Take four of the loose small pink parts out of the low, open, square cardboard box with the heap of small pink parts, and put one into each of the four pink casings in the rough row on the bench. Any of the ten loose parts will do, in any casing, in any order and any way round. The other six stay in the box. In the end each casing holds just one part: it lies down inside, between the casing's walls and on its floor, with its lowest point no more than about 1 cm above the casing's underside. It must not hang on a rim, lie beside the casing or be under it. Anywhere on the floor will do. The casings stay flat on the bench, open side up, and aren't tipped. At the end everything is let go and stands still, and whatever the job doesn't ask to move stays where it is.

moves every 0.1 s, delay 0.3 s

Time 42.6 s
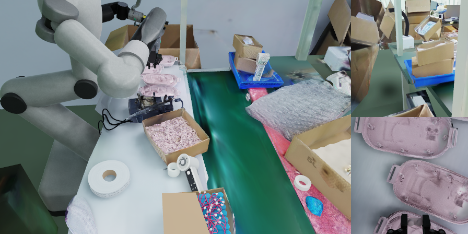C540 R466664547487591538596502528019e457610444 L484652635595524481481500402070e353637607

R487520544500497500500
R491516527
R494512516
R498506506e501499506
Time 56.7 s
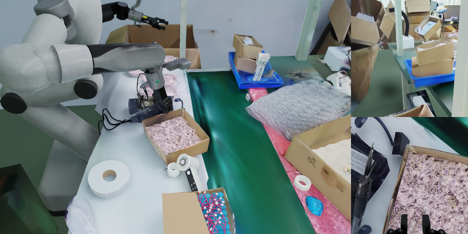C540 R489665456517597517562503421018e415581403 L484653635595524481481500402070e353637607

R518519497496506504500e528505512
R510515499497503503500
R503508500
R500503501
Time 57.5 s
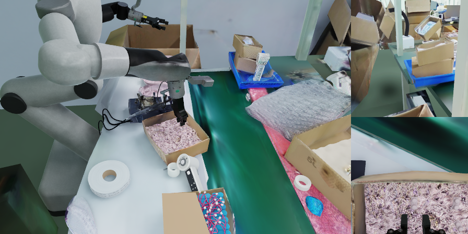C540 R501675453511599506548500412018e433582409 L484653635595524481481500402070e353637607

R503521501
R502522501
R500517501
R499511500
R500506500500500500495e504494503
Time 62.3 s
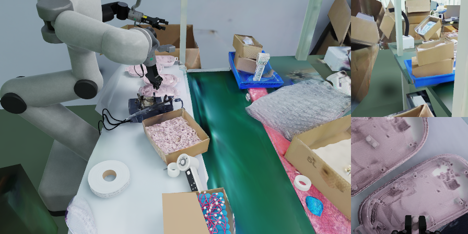C540 R474683520514598511575497433009e462587438 L484653635595524481481500402070e353637607

R497508502500500501510
R499502502500500500507
hold
hold
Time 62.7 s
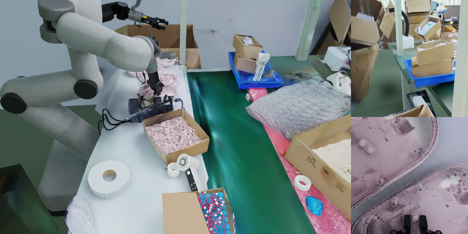C540 R474690521513599511575497434018e463592441 L484653635595524481481500402070e353637607

hold
R499492500
R499484500
R501466499502500499500
R502453499503499498500
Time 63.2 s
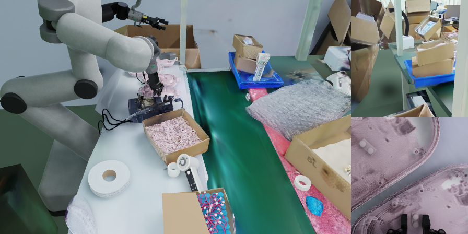C540 R473689521513599511575498434018e462591440 L484653635595524481481500402070e353637607

R503445499504500496540
R503443500505500495540e489480480
R502450500504500495539e489483483
R502458500503500496520
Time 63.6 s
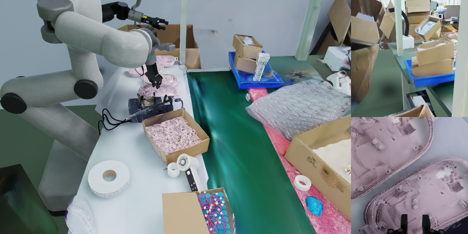C540 R473670521515598515575499434039e460584435 L484653635595524481481500402070e353637607

R501472500502500497509
R502481500502500498500
R500492500
R501496500e499492500
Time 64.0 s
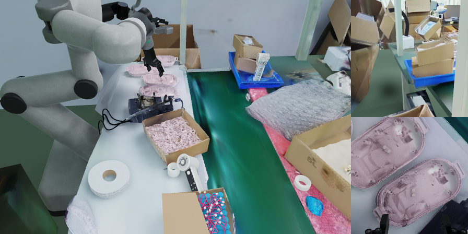C540 R473657521519597518575498434068e458579431 L484653635595524481481500402070e353637607

Re500493501
hold
hold
hold
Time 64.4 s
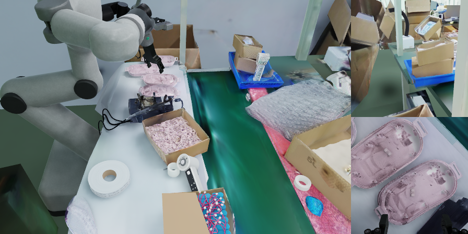C540 R474655521519596519575498434068e457576430 L484653635595524481481500402070e353637607

hold
hold
hold
hold
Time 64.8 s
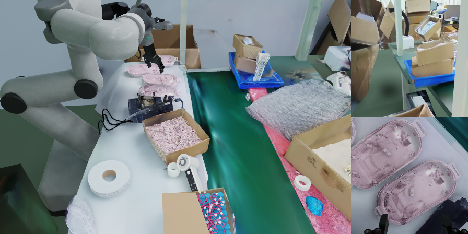C540 R473655521519596519575498434068e457576430 L484653635595524481481500402070e353637607

hold
hold
hold
hold
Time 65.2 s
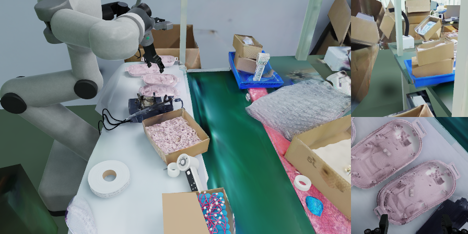C540 R473655521519596519575498434068e457575430 L484653635595524481481500402070e353637607

hold
hold
hold
hold
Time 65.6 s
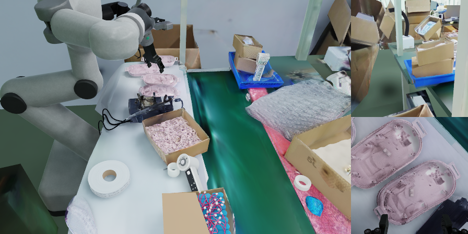C540 R473655521519596519575498434068e457575430 L484653635595524481481500402070e353637607

done
